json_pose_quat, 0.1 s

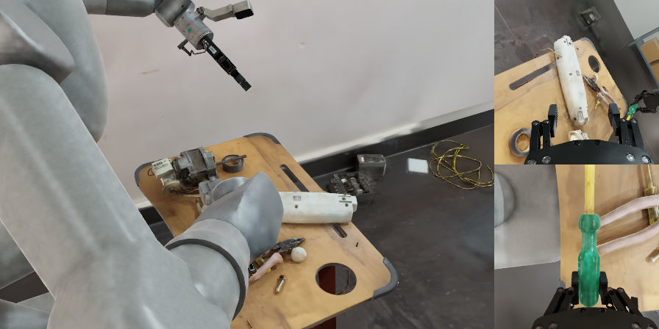R 249 -179 80, 3 32 -95, 99 -11 -1, 22. L 466 234 231, 32 -84 -45, -50 -55 67, 59. Camera 44 -714 795, 33 72 -62, 91 -42 0
{"right": {"position": [0.249, -0.179, 0.080], "rotation": [0.110, -0.736, -0.657, -0.118], "gripper": 0.022}, "left": {"position": [0.466, 0.234, 0.231], "rotation": [0.451, 0.837, -0.151, 0.272], "gripper": 0.059}}

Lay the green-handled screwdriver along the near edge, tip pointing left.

{"right": {"position": [0.243, -0.188, 0.079], "rotation": [0.099, -0.724, -0.675, -0.106], "gripper": 0.000}, "left": {"gripper": 0.060}}
